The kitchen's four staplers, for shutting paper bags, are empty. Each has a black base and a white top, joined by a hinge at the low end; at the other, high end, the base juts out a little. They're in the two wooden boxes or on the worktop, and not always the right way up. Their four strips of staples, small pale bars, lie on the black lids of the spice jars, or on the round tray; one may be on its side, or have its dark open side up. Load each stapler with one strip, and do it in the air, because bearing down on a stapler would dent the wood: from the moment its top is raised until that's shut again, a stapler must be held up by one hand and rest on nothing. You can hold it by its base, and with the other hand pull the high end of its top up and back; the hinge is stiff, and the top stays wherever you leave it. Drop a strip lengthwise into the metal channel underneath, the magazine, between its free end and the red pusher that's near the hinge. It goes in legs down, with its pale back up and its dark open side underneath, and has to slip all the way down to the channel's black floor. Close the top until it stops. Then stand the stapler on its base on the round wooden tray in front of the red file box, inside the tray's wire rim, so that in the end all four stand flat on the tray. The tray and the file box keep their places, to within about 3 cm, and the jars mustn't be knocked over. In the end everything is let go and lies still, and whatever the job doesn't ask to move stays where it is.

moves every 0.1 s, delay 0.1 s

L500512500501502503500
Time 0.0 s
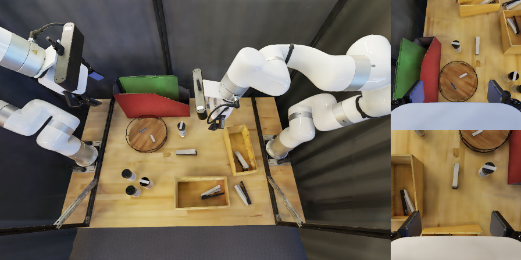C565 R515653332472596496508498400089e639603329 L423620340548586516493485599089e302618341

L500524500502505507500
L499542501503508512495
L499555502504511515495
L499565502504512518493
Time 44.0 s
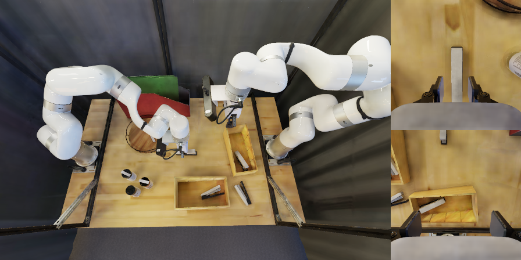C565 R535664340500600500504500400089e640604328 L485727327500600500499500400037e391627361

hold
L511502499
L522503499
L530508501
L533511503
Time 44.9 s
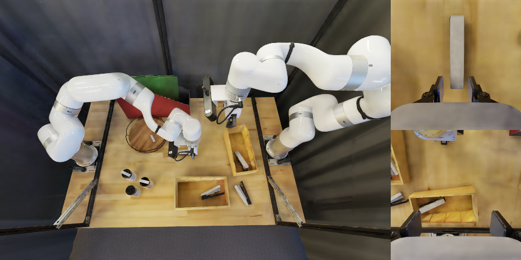C565 R535664340500600500504500400089e640604328 L498735327501600500499500400037e401637360

L500508500500500501464
L499503499500500501464
L500500500500500500477
L500500500500500500480
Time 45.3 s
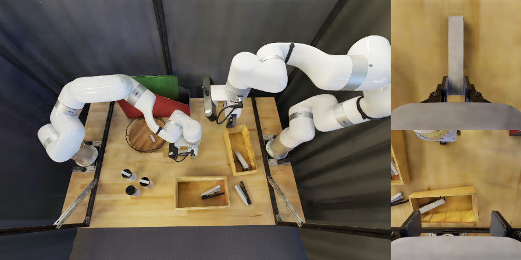C565 R535664340500600500504500400089e640604328 L498737327500600500499500400021e402638360

L500500500500500500480
L500500500500500500480
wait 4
L500496500
L500493500
L501487499
L501482499
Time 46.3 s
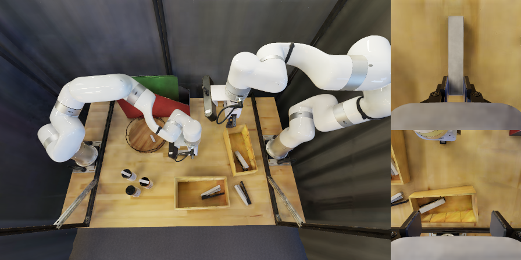C565 R535664340500600500504500400089e640604328 L497735327499600500499500400021e401637360

L502471500
L502463500
L503454499
L503449498
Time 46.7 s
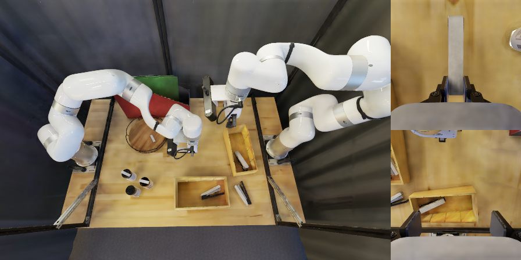C565 R535664340500600500504500400089e641604328 L497721327498600500499500400021e398633359

R491503497500499505500 L504446499
R481506493500499509500 L503447499
R470511487500498513491 L496450498500499497490
R460515483500498517491 L489452495500498496490
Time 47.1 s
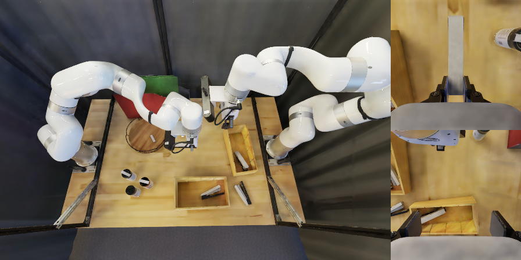C565 R526665338485599500505501400087e641604328 L496700327500600500500500400021e394626358

R458518481500498518487 L482463493501499496490
R456521480500497518491 L480471491502500495490
R456521481500497518488 L475480491502499496490
R456521481500497518492 L474481489502499496490
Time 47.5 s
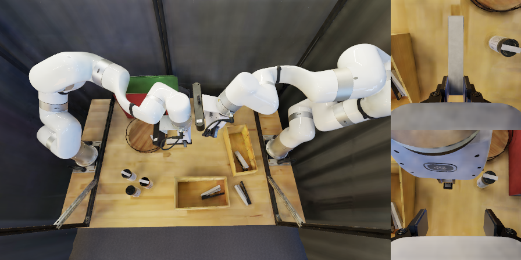C565 R504670330455589499508503400072e638603329 L488688326506600501504501400021e382618358

R461521482500498516490 L473482489502500496490
R465520483500498514493 L473483488502500495490
R472517487500498511492 L473483488502499496490
R478516489500498508495 L472483487502500496490
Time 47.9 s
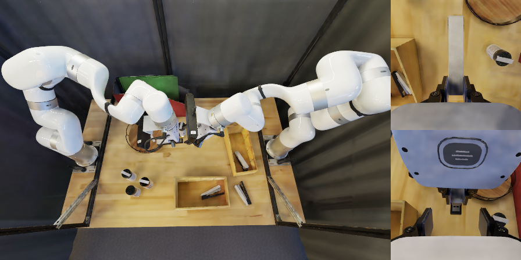C565 R488676323434575497510505401061e629601329 L477681323512599504507503400021e369612358

R484511492500499506500 L474482487502500495490
R489510494500499504500 L474482486502500495490
R495505496 L488480488501500496490
R500504498 L502478491501500496490
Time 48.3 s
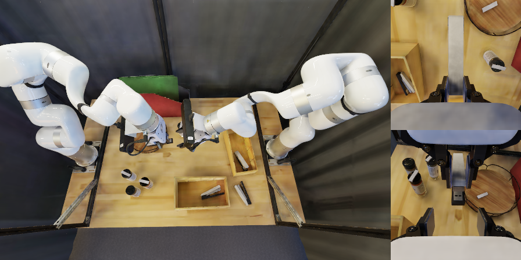C565 R482679321429570496511506401059e622600329 L468673320518598506509505401021e360609358

L519483498
L530489501
L530494507
L525495510
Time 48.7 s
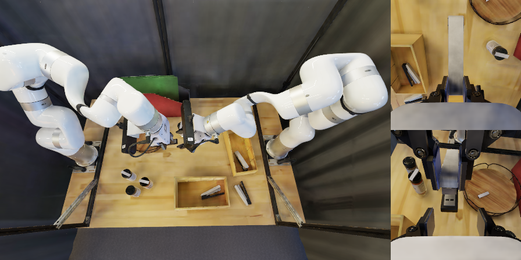C565 R482679321429570496511506401059e622600329 L477668318520598507509505401021e364608354

R500500500500500500460 L513497507
R500500500500500500460 L504499505
R500500500500500500460
R500500500500500500473
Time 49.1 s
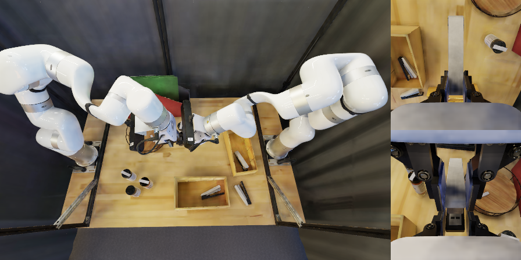C565 R482679321429570496511506401023e622600329 L481667320520598507510505401021e366608352

R500500500500500500479
R500500500500500500479
R500500500500500500479
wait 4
L494491499500500496508
L489483498501500491500
L482481494501502488500
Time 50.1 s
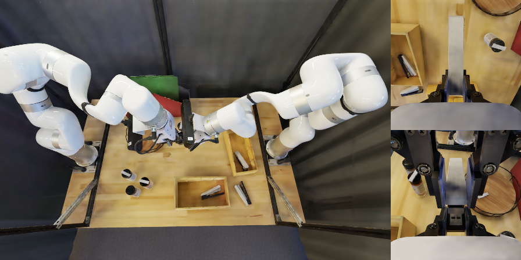C565 R482678321429570497510506401023e622600329 L479664320527596509512506401021e361608355

R501502498 L477482492501503487500
R501501498 L473485491501503487500
R501501498 L472488491501502487500
R500500498 L470493491501502488500
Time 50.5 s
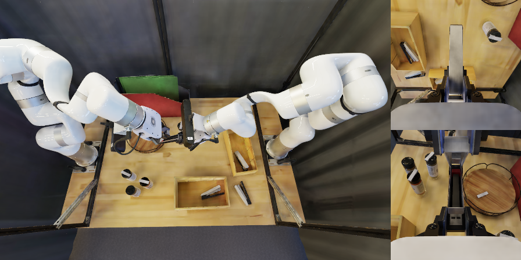C565 R482679321429570497510506401023e622600329 L470657319546588510512505401021e347612364

L469496493501503488500
L469501494501503487500
L468504494501502487500
L472507495502502489500
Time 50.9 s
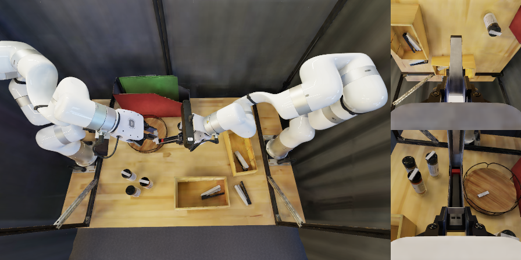C565 R482679321429571496511506401023e621600329 L458656317563577511511505401021e333620372

L477509496502502491500
L486507497501501496514
L495503498500501499514
L499500500500500500510
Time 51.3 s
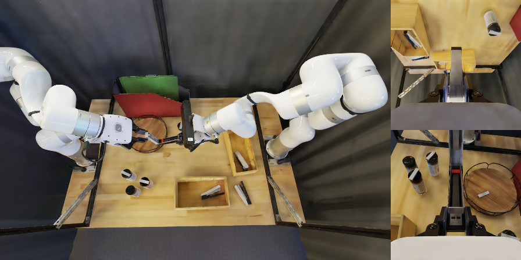C565 R482679321429571496511506401023e621600329 L452658316569572511510505401032e325626375

hold
hold
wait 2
L496492499
L491484499
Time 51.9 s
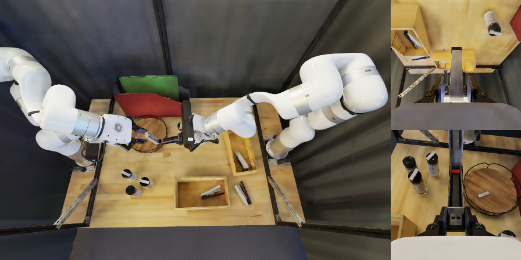C565 R482679321429571496511506401023e622600329 L451657316568573511510506401034e324628376

L488476510
L485474521
L489483532
L495493538
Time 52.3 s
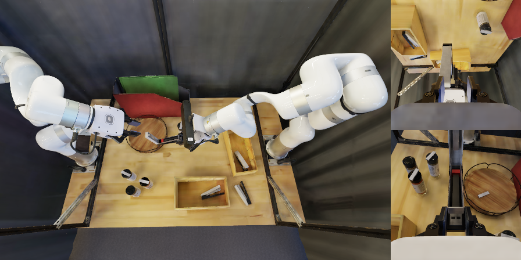C565 R482679321429571496511506401023e622600329 L446649324568572511510507401034e320633378

L497500531
L497501521
L498501510
L500500503
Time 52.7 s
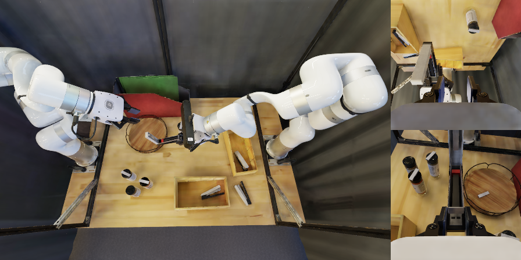C565 R482679321429571496511506401023e622600329 L445649334569572511510506401034e315639380

hold
hold
Le490494491
Le482487480
Le480485476
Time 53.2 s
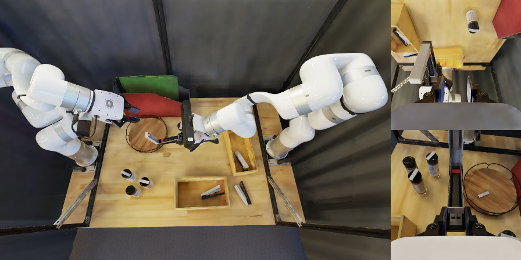C565 R482679321429571496511506401023e622600329 L445648334569572511510505401034e312637376

Le480484473
Le479483468
Le478482464
Le479482461
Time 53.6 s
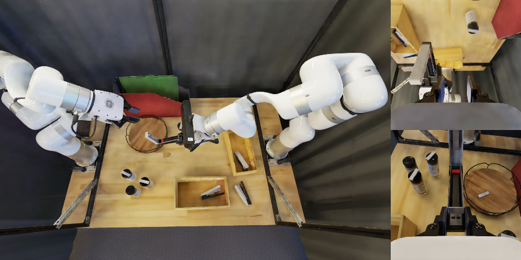C565 R482679321429571496511506401023e622600329 L445649334568572511510506401034e307632369

hold
hold
hold
hold
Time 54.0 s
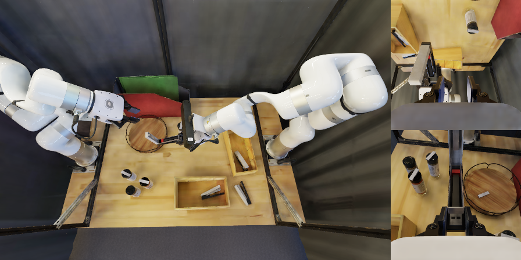C565 R482679321429571496511506401023e622600329 L445649334568572511510506401034e304630363

hold
hold
hold
hold
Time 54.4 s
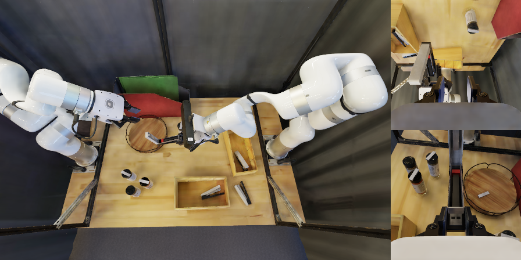C565 R482679321429571496511506401023e622600329 L445649334568572511510506401034e303629361

hold
hold
L499510502501505503500
L498520504502509506500
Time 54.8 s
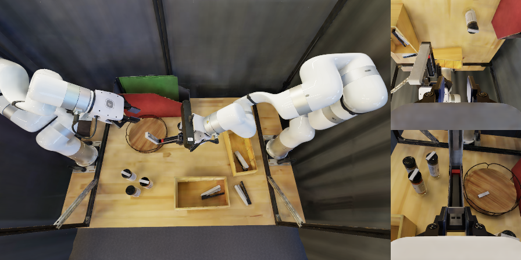C565 R482679321429571496511506401023e622600329 L445650334568573510506508400034e304629362

L497534508503514511500
L496544510505520515500
L495551512505522517500
L495553513505522518500
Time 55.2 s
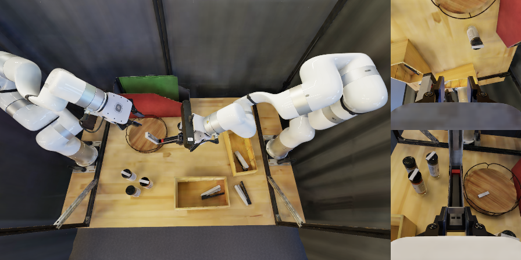C565 R482679321429571496511506401023e622600329 L443668337552585499474515405034e309631368

L496553513505522518496
L496553514506523518500
L495554514507522518500
L495554514507522518500
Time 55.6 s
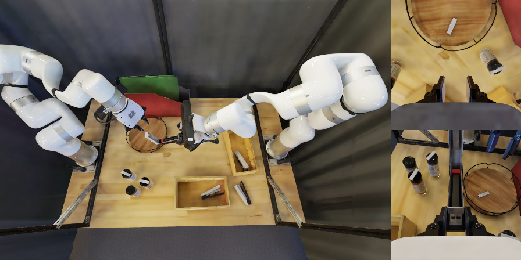C565 R482679321429571496511506401023e622600329 L441690342527596494437513423031e321628374

L495551514506521518500
L495547514506518517500
L496534512505513512500
L497524509503508508500
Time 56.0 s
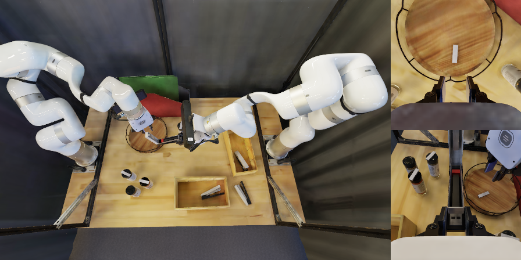C565 R482679321429571496511506401023e622600329 L439708346503600499416502446031e335624376

L499511505501503504500
L499503503
hold
hold
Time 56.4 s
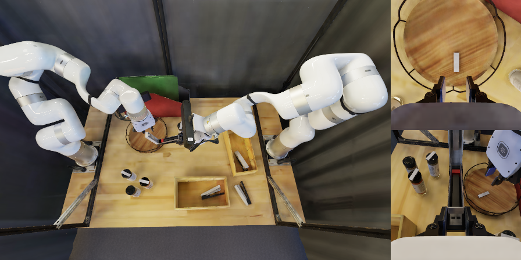C565 R482679321429571496511506401023e622600329 L439711347500600500414499449031e339623377

hold
L500510502
L499520503
L496529501
L497532500
L497533500
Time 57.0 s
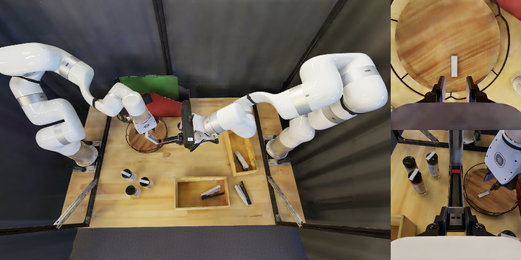C565 R482679321429571496511506401023e622600329 L439721348500600500414500449031e341624377

L497533501
L497532501
L496530501
L497521500
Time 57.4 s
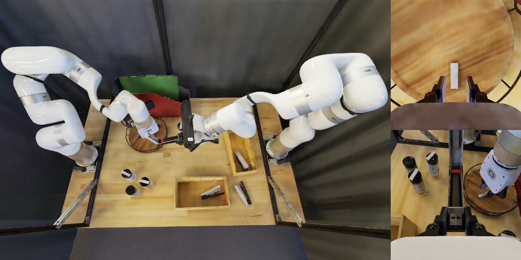C565 R482679321429571496511506401023e622600329 L439734348500600500414500449031e346625379

L497513500
L499508500
L499507500
L500504500500500500470
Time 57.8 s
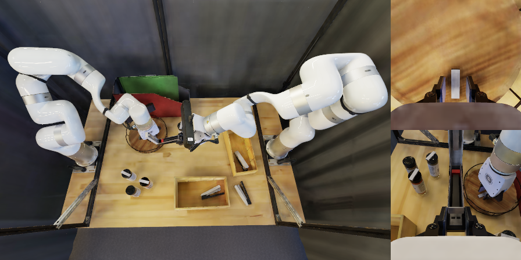C565 R482679321429571496511506401023e622600329 L439738348500600500414500448031e348626380

L500502500500500500470
L500501499500500499482
L500500499500500500489
L499500499500501500489
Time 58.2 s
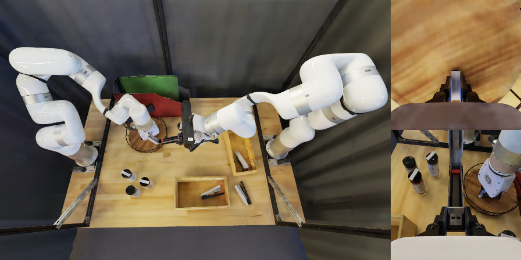C565 R482679321429571496511506401023e622600329 L439739348500600500415500448012e348626380

L500500500500500500489
hold
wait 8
L500491500
L500481500
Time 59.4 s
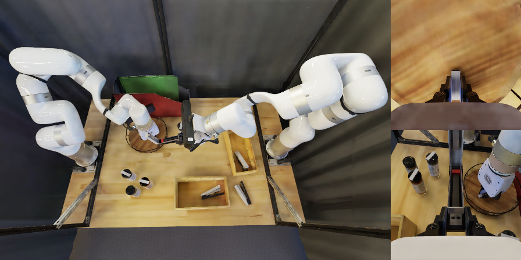C565 R482679321429571496511506401023e622600329 L438738348499600500415499448012e347625379

L502465499
L503453499
L506441499
L506434499
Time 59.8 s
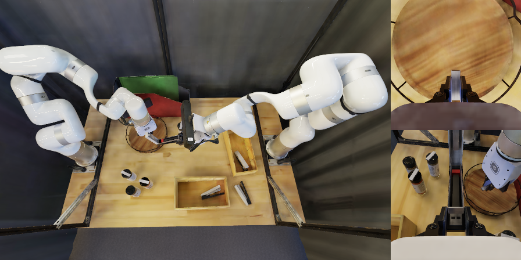C565 R482679321429571496511506401023e622600329 L437720348497600499415497448012e341623377

L515432496500493494490
L522433494499485492490
L527443493498478491490
L532452493498472489490
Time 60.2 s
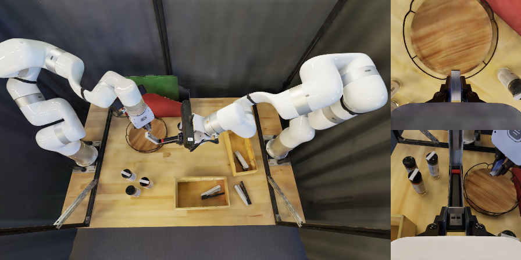C565 R482679321429571496511506401023e622600329 L444694346507600497429503429012e336620373

L530458492499471490490
L530458492499472490490
L530458492498472490490
L530458492498471490490
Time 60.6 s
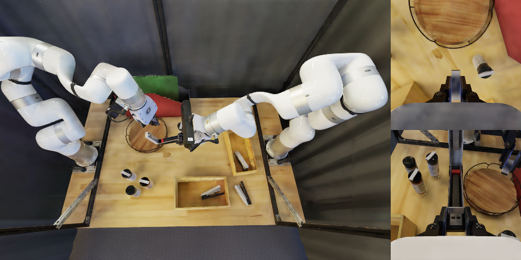C565 R482679321429571496511506401023e622600329 L457676342522598500470506405012e338614365

L531460485499472490490
L531461478499472490490
L523478459500484494490
L515493444501495497490
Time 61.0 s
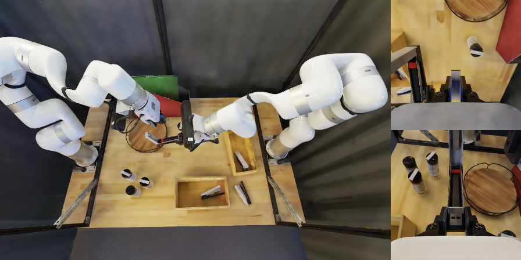C565 R482679321429571496511506401023e622600329 L469662333533594507509504401012e343607354

L510508455
L509516472
L506518490
L505516499
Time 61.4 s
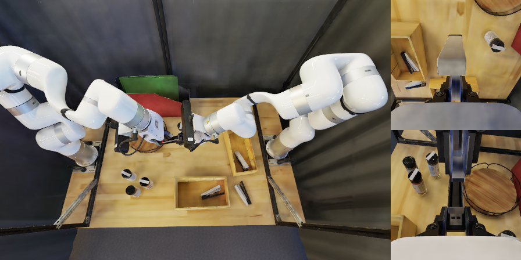C565 R482679321429571496511506401023e622600329 L472667318534594508510505401012e348603347

L503509502
L500503501
hold
hold
